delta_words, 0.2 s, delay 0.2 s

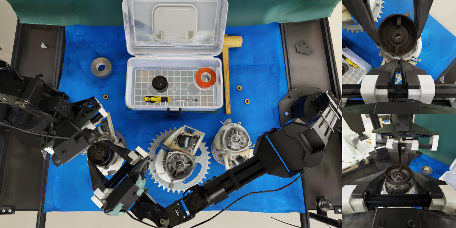R -166 546 14, -74 17 65, 66 0 75, 52. L -204 578 57, 25 92 -31, -79 0 -61, 0. Camera 784, 0 98 21, 100 0 0

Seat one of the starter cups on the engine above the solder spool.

R left 5 up 14 away 9 tipaway 1 tipleft 2 close 41 L left 1 down 2
